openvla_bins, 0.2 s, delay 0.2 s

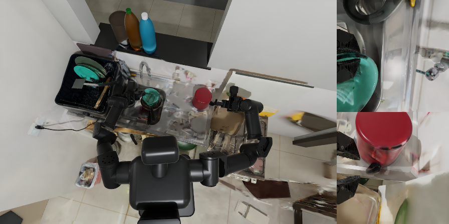R 387 -62 1290, -19 -7 98, 97 15 20, 32. L -218 -174 1438, 37 -32 87, 93 22 -31, 10. Camera 1450, -1 -32 -95

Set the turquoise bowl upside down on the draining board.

122 125 124 138 130 122 108 128 128 128 128 128 128 0
